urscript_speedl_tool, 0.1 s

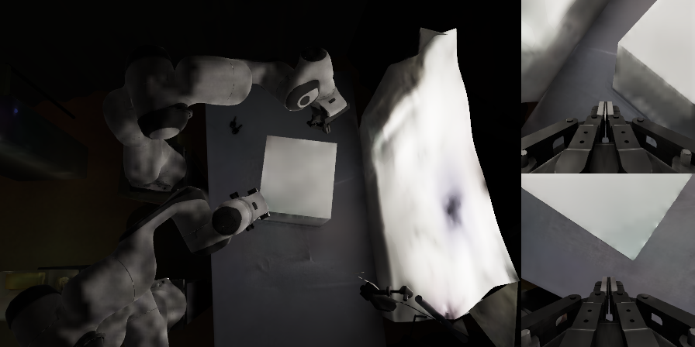R -55 1276 177, 9 97 22, 44 15 -88, 1. L 215 1274 452, 23 92 -32, -82 1 -57, 1. Camera 1499, 0 97 23, 100 0 0

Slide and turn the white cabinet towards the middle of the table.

speedl(in_tool([0.019, 0.107, -0.022, 0.13, -0.02, -0.33]), a=5) # right
rq_move(254) # right
speedl(in_tool([0.000, 0.000, 0.000, 0.00, 0.00, 0.00]), a=5) # left
rq_move(254) # left
